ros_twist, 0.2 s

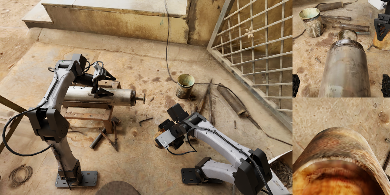R 164 -134 112, 7 41 -91, 76 57 31, 89. L 364 122 282, -3 -90 -43, -100 3 0, 93. Camera -151 -36 938, 56 -1 -83, -2 -100 -1

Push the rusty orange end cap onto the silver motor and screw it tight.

right_twist: {linear: {x: 0.038, y: -0.033, z: 0.031}, angular: {x: 0.45, y: -0.19, z: -0.18}}
right_gripper: {position: 0.048}
left_twist: {linear: {x: 0.000, y: 0.000, z: 0.000}, angular: {x: 0.00, y: 0.00, z: 0.00}}
left_gripper: {position: 0.094}
